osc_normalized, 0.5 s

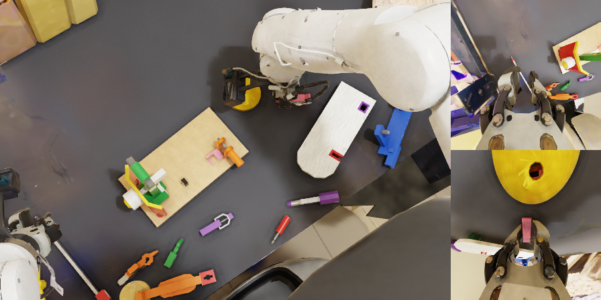R 458 -280 15, -6 -10 -99, 82 -57 0, 16. L 468 246 177, 47 -17 -87, -35 -94 0, 15. Camera 208 46 1001, 22 -15 -96, -56 -83 0

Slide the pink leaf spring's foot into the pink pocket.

[-0.006, 0.000, 0.206, -0.001, 0.013, 0.000, 1.00, 0.000, 0.000, 0.000, 0.000, 0.000, 0.000, 0.73]
